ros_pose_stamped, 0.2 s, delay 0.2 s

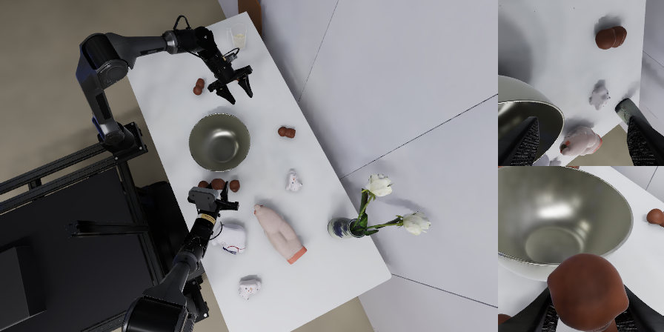R 252 1 117, 56 67 -48, 81 -56 17, 38. L 431 233 170, 28 -63 -72, 80 -26 54, 62. Camera 279 -163 953, 10 21 -97, 91 -41 0
right_pose: {position: {x: 0.2519, y: 0.0012, z: 0.1168}, orientation: {x: -0.739, y: -0.440, z: -0.481, w: 0.169}}
right_gripper: {position: 0.0379}
left_pose: {position: {x: 0.4313, y: 0.2326, z: 0.1704}, orientation: {x: 0.793, y: 0.482, z: -0.050, w: 0.370}}
left_gripper: {position: 0.0615}

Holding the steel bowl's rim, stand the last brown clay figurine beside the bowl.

right_pose: {position: {x: 0.2380, y: -0.0155, z: 0.0458}, orientation: {x: -0.833, y: -0.359, z: -0.389, w: 0.162}}
right_gripper: {position: 0.0000}
left_pose: {position: {x: 0.4648, y: 0.2144, z: 0.1452}, orientation: {x: 0.877, y: 0.337, z: 0.046, w: 0.340}}
left_gripper: {position: 0.0618}
